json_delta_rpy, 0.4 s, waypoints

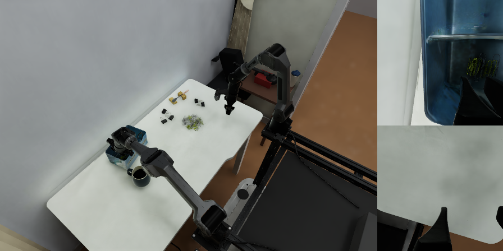R 282 -332 123, -1 4 -100, 34 -94 -4, 69. L 597 231 74, 33 -4 -94, -93 -21 -32, 25. Camera -98 575 1120, 38 -51 -77, -80 -60 0

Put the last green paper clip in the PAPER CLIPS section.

{"right": {"rotation": {"roll": 0.1, "pitch": 0.0, "yaw": 0.0}, "grip": 0.70}, "left": {"position": {"x": -14.2, "y": -6.2, "z": 49.2}, "rotation": {"roll": -0.3, "pitch": 2.8, "yaw": 2.1}, "grip": 0.26}}
